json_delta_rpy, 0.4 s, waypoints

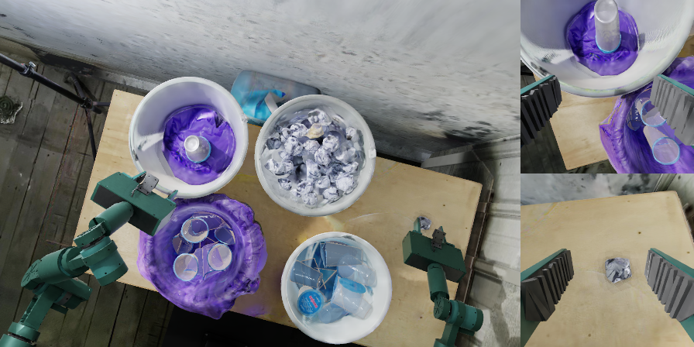R 663 -449 104, 61 -3 -80, -6 -100 -1, 62. L 560 279 334, 34 -8 -94, -23 -97 0, 79. Camera 623 47 1384, 4 1 -100, 30 -96 0

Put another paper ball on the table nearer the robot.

{"right": {"position": {"x": -13.8, "y": 77.0, "z": 121.0}, "rotation": {"roll": 1.1, "pitch": 3.0, "yaw": 4.7}, "grip": 0.68}, "left": {"position": {"x": -0.4, "y": -2.4, "z": -0.4}, "rotation": {"roll": -0.3, "pitch": 0.6, "yaw": 0.3}, "grip": 0.97}}
